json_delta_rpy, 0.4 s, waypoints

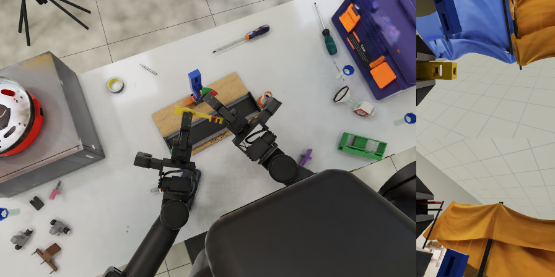R 374 -38 268, 80 48 35, 43 -7 -90, 18. L 352 37 251, 77 -50 40, -43 5 90, 22. Camera 158 49 893, 18 -7 -98, -36 -93 0

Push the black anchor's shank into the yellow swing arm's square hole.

{"right": {"position": {"x": 0.6, "y": 4.2, "z": 2.1}, "rotation": {"roll": 0.3, "pitch": -0.1, "yaw": 0.4}, "grip": 0.00}, "left": {"position": {"x": -6.5, "y": -8.6, "z": 1.0}, "rotation": {"roll": -0.6, "pitch": -0.1, "yaw": -1.5}, "grip": 0.00}}
